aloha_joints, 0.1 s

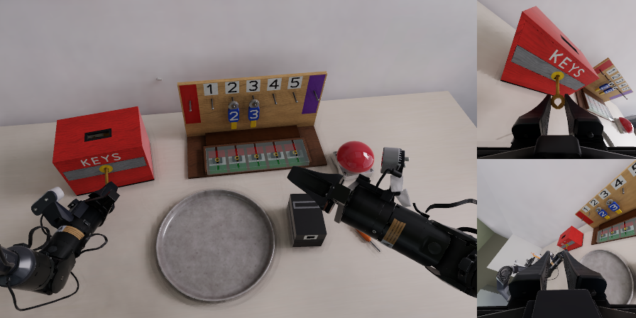R joints 11 66 -27 -48 -42 97, 285 -102 287, 67 74 -5, 35 -39 -85, 25. L joints 4 119 -33 23 -61 -49, 437 270 75, 91 -26 -32, 2 -76 65, 25. Camera 14 24 698, 61 -7 -79, -12 -99 0
[0.078, 2.075, -0.583, 0.404, -1.065, -0.852, 0.25, 0.194, 1.153, -0.465, -0.845, -0.727, 1.690, 0.25]

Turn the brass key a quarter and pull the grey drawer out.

[0.009, 1.937, -0.629, 0.315, -0.726, -0.768, 0.00, 0.194, 1.153, -0.465, -0.845, -0.727, 1.690, 0.25]
